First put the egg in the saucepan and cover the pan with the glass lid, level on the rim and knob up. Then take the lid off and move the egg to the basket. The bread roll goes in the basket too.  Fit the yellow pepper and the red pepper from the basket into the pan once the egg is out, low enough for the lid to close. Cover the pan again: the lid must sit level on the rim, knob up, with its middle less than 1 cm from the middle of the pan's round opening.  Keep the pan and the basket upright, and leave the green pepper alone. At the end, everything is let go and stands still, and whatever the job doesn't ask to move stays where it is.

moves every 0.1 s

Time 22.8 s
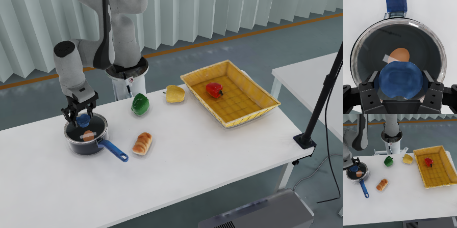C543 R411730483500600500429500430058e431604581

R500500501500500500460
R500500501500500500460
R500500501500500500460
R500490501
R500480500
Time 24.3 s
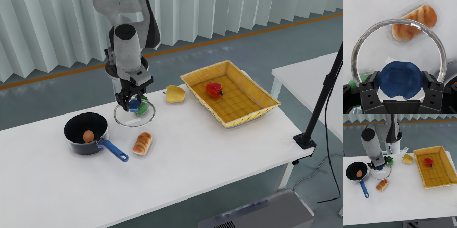C543 R463723497500600501429500430058e443597595

R561516514
R561516513
R558515512
R555514511
R539510506
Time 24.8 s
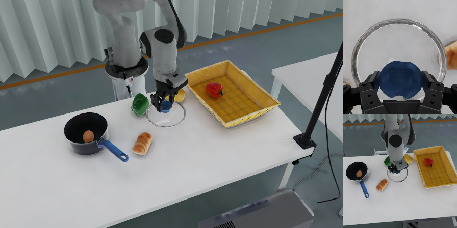C543 R494731505500600500429500430058e450600591

R526506503
R508501499
R503499498
R500498498
R500499498
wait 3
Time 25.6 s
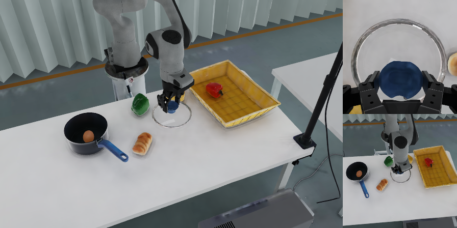C543 R498732506500600500429500430058e452601589

hold
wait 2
R501508500
R502516500
R502528499
R502533499
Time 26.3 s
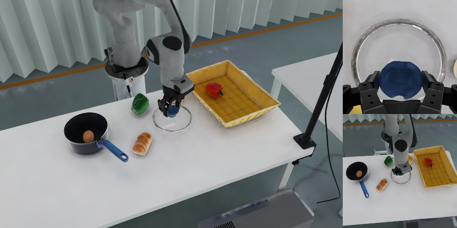C543 R499741506500600501429500430058e453604585

R501527499
R500519499
R500510499
R500508499
R501505499500500500527
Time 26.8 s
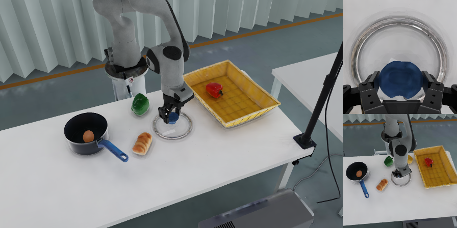C543 R499749506500600501429500430058e455608579

R500501499500500500527
R500500500500500500527
R499501501500500500521
R499501501500500500511
hold
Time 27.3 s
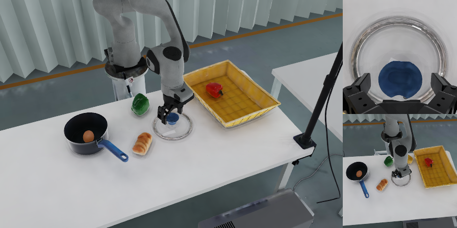C543 R499749505500600500429500430085e455608579

hold
hold
hold
hold
R500490500
R500481501
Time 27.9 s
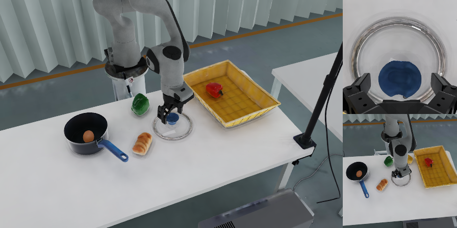C543 R499747505500600500429500430085e455607580

R487477498500503501500
R475481496501506500500
R454488489501509500500
R444489486500510500500
R439491485500512500500
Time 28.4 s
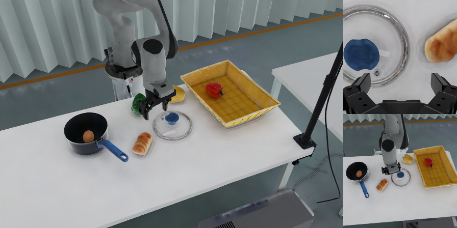C543 R482739501500600500420500440085e449602585

R441492487500512500500
R441494486501512500500
R440493486500512500500
R440493485500512500500
R440493485500512500500
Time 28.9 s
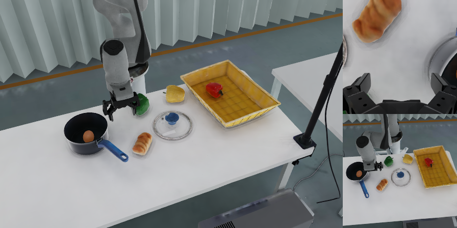C543 R446735492500600499407499463085e440601586

R441493485501511500500
R440494483501512499500
R445495484501511499500
R449496486501510500500
R465497490501507500500
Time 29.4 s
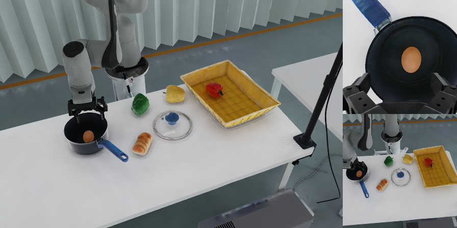C543 R416732485500600500402500483085e433603582

R477498493500505500500
R492500497
R498500499
hold
hold
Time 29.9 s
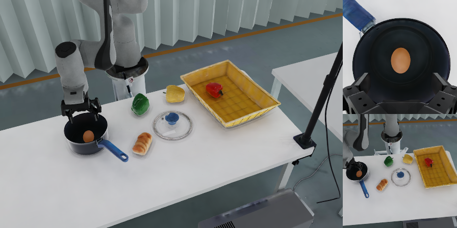C543 R412731484500600500401500486085e431604581

hold
hold
R500510500500499500486
R500520500501497500486
R499536500500496500489
R498544499500496500500
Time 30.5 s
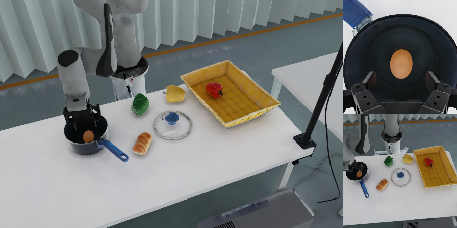C543 R412742484500600501402500482071e431608576

R499540499
R500532499
R500519498
R500514499
R500507499499500500460
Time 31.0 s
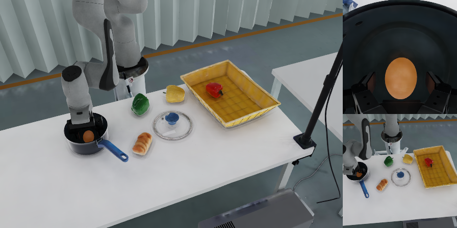C543 R412755484500600501402500480069e429615569

R500501499499500500460
R500499500500500500460
R500499501500500500460
R500500501500500500460
R500500501500500500460
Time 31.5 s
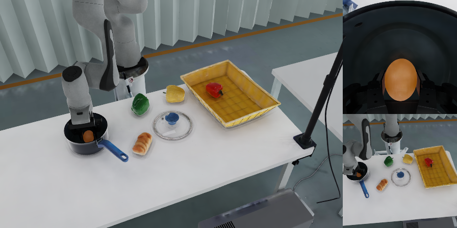C543 R412755484500600500402500480041e429615569

R500500501500500500460
R500500500500500500460
hold
R500490500
R500480500
R505461502
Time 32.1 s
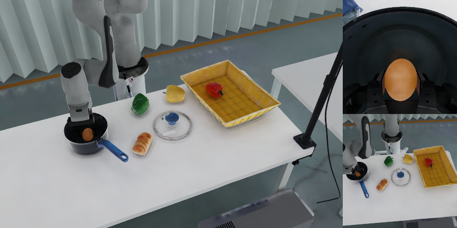C543 R412749484500600500402500480041e430612572

R509451504
R525452508
R538459512
R553477515
R558485517
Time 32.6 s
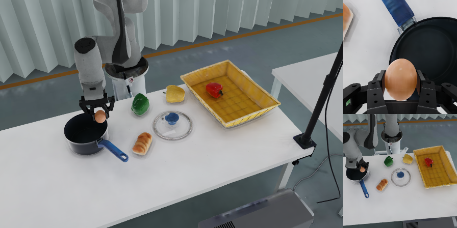C543 R431729489500600500402500480041e436601586

R561496518
R562500517
R562502516
R562502516
R561501517
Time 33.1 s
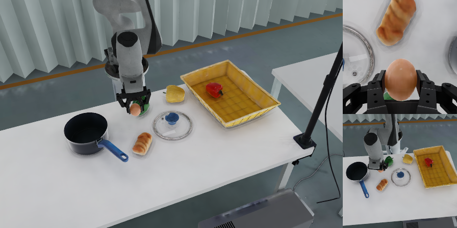C543 R465729498500600501402500480041e444599591

R561501517
R561501516
R562501515
R563502515
R563503515
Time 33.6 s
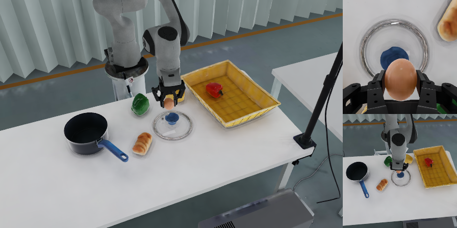C543 R499729507500600500402500480041e452600592

R562502515
R562502514
R562502514
R562502514
R562502514
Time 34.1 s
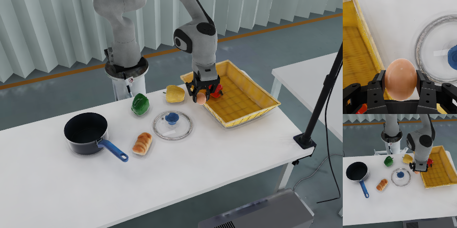C543 R533730516500600500402501480041e463604588

R563502514
R560502514
R556502513
R538501508
R525501504
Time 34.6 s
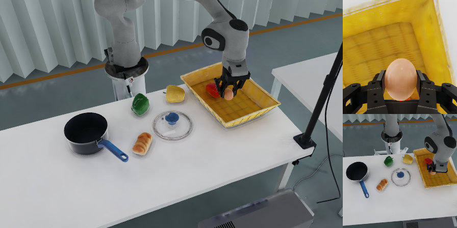C543 R560731524500600500402500480041e474612585

R509500499
R503500499
hold
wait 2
R500511500
R500521500
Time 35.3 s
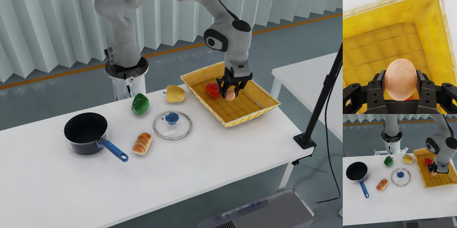C543 R561733524500600501402500480041e476614583

R501537499
R501543499
R501536499
R501525499
R501513499
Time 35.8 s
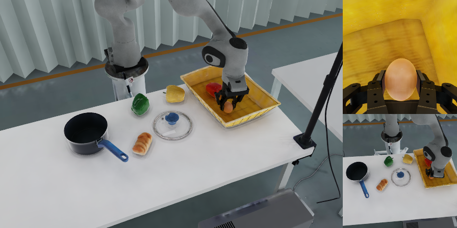C543 R561751524500600501402500480041e480621578

R501510499
R502506499500500500519
R502502499500500500519
R501500499500500500519
R500500500500500500513
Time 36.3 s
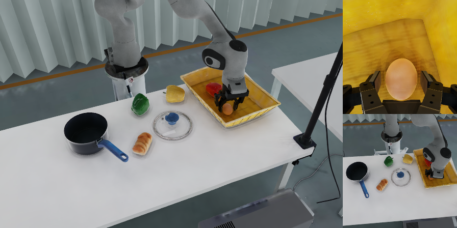C543 R561753524500600501402500480058e481623578

hold
hold
hold
hold
R500490500500500500525
R500480500500500500525
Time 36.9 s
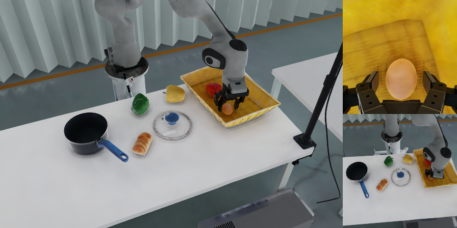C543 R561752523500600501402500481062e481622578

R498465502500499500522
R496458504500498500513
R478464511501488500500
R463472517501478500500
R447485524501472500500
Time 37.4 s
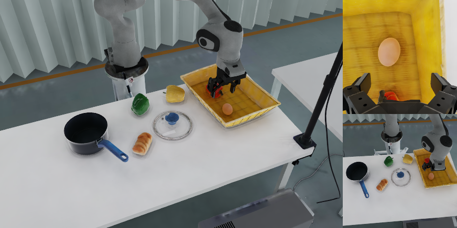C543 R551733528499600501409499458085e470608587

R443490526500468499500
R442497529500467499500
R442499528500467498500
R442500528500467499500
R442499528500467499500
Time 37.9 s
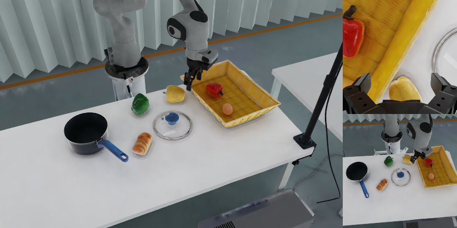C543 R520731542499600500453500412085e455596604

R446499526500470499500
R450499524500472499500
R465499517500480499500
R477500511500487499500
R492500504500493500500
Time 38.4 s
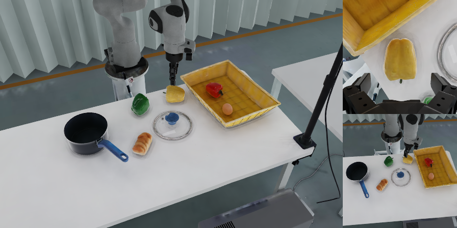C543 R501731551500600500490500401085e448591621

R497500501
hold
hold
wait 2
R501509500500501500500
R501517500
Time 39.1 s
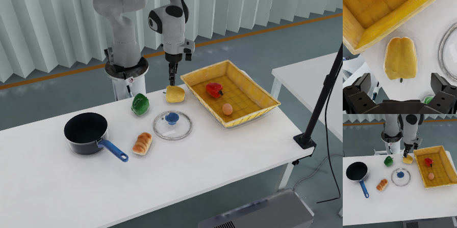C543 R500732552499600500490500401085e448592620

R501532500500501499500
R500540498
R500537498
R501530498
R501517497
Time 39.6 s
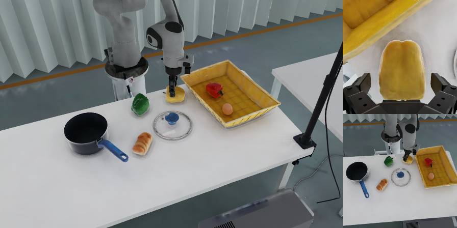C543 R501750552500600501489501401085e453596601

R501513498
R501506499500501500460
R501503499500501500460
R501500499500500500460
R500501500500500500460
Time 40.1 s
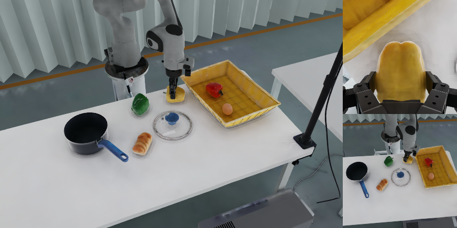C543 R501752551500600500488500401067e454597598

R500502500500500500460
R500502500500500500460
R500502500500500500460
hold
hold
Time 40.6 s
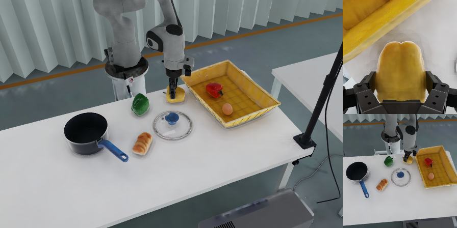C543 R501752551500600500488500401067e454597599

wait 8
R499491500
R499481499
R487464491501501500490
R475456484501502499490
R459460473502503498490
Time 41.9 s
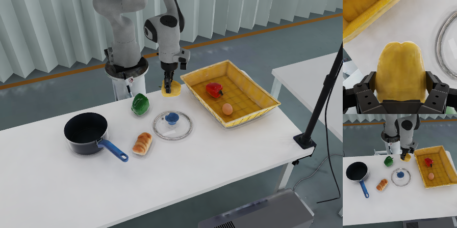C543 R494737546501600501485501401067e449593611

R453469468503503498490
R448478463504503499490
R449480461504504498490
R449481462503504499490
R449482462503504499490
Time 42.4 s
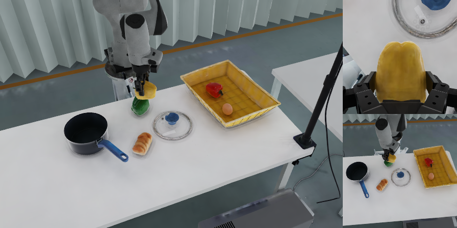C543 R466726527504600506477507403067e443592613

R449483462503503499490
R449482462504503498490
R448485461504504498490
R449488460504504498490
R448496460503504499490
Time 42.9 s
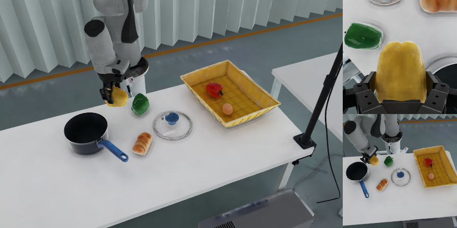C543 R441719508507599511470513405067e438594603

R448499460503504499490
R451503462504503499490
R454505464504503498490
R468505474502502499490
R480503482501501499490
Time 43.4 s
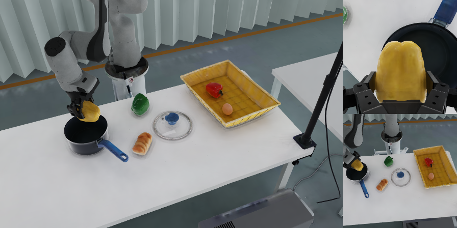C543 R415722490509598516464519409067e431603583

R495499493
R499498497
hold
hold
hold
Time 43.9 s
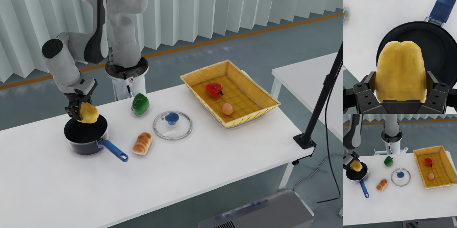C543 R414722488510598517464519409067e430605581

hold
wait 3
R502508504505500498490
R504516507511500495490
R503530505513500495490
R501537502511500495490
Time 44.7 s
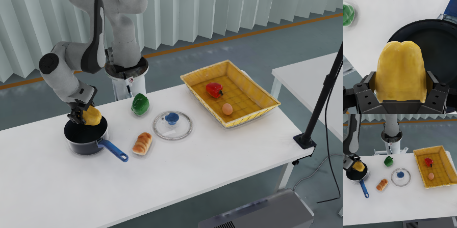C543 R415731492516594531466534413067e429610574

R502539502506500497490
R500536499
R499528498
R500523499
R500515499
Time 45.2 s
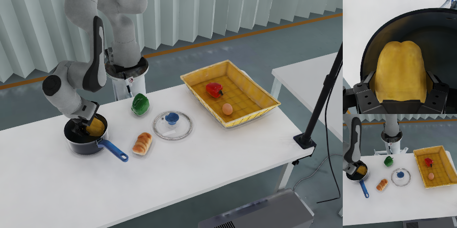C543 R415746492518592534466538414067e427618566

R500511498
R500505498500500501514
R500503499500500501509
R499501499500500500509
hold
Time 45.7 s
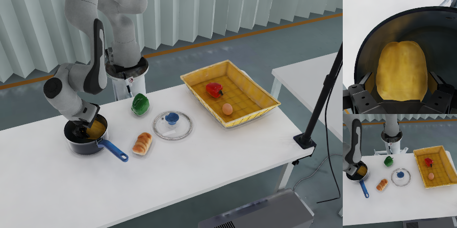C543 R415748492518592534466538414076e426619565

hold
hold
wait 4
R498491497
R497481494
R503466488500506503500
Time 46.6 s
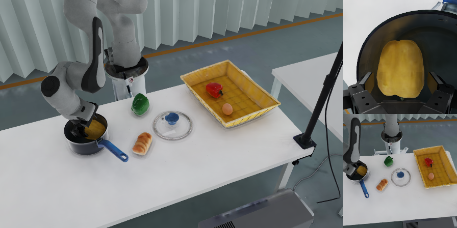C543 R415743489518593533464538414076e427618566

R509459484499512506500
R526467484498521510509
R537477487498528513509
R546491490497532513507
R547495492496534513500
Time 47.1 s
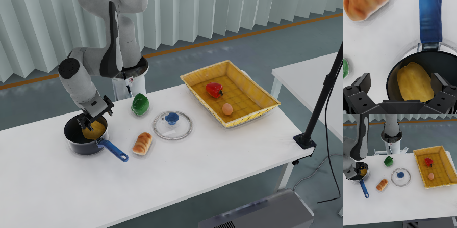C543 R432730481512597522422523442085e436611572

R546500494495534511500
R547502495495534511500
R547503495494535509500
R546502494493535509500
R542501495493532507500
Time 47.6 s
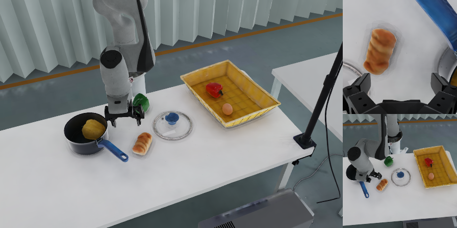C543 R458731477504600507400504502085e447608576

R539501496494529506500
R526501497496522504500
R516501498497514503500
R505501498498506501500
hold
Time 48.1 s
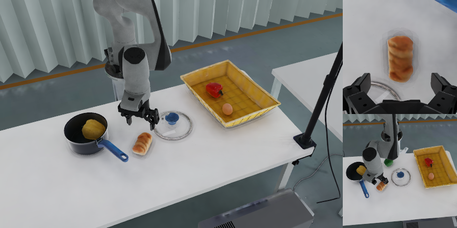C543 R469731476500600500405500530085e453609577

R498500501
hold
hold
hold
hold
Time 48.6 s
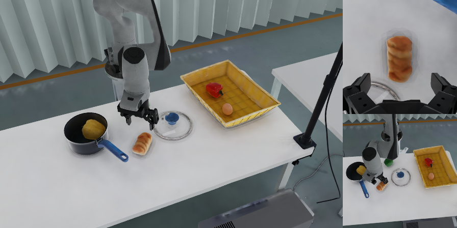C543 R468731476500600500405500530085e453609577

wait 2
R500510499
R501521499
R501539498
R502548497
R501544497
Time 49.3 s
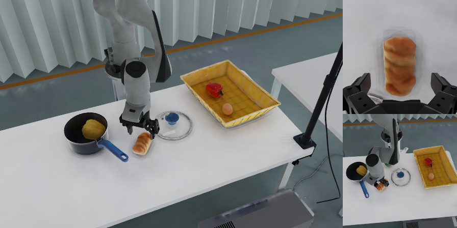C543 R469748476499600500405499530085e455615571

R501535497
R501521498
R501515498
R501507498500500500460
R500502498500501500460
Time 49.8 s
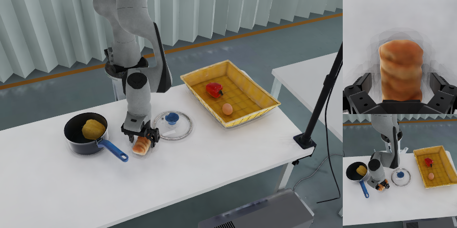C543 R469757476500600500405500530077e456620566

R500500499500501499460
R500501500500500500460
R500501500500500500460
R500501500500500500460
R500501500500500500460
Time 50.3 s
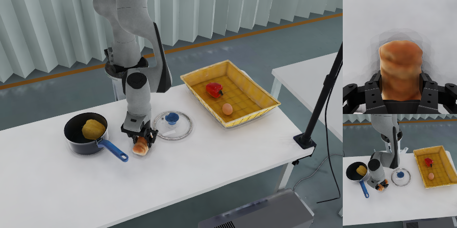C543 R469757476500600500405500530046e456620566

R500501500500500500460
R500491500500500500460
R501482500
R511467508501499500490
R521460515501498500490
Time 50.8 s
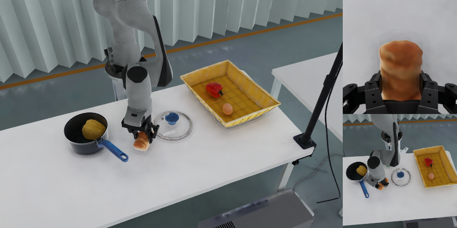C543 R472748477500600500404500529046e456616570

R538465525500497500490
R546474530500496501490
R550484534500496501490
R550486533500496501490
R549487533500495500490
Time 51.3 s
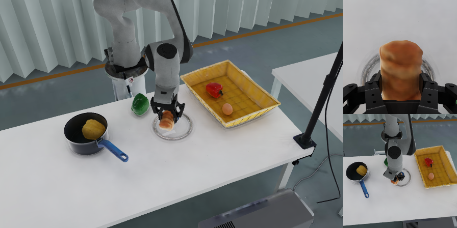C543 R498737493500600500402500521046e460607582

R550488533500495500490
R551488533500496500490
R550488532500496501490
R550488532500496501490
R550488532500496500490
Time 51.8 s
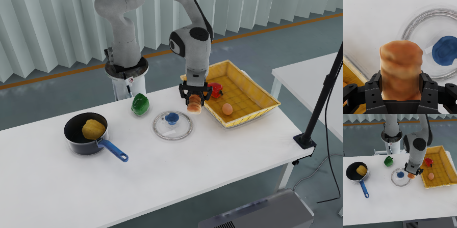C543 R526731511500600500401500512046e466604590

R551489532500496500490
R550491531500496501490
R551495531500496501490
R553498530500495500490
R552502530500495500490
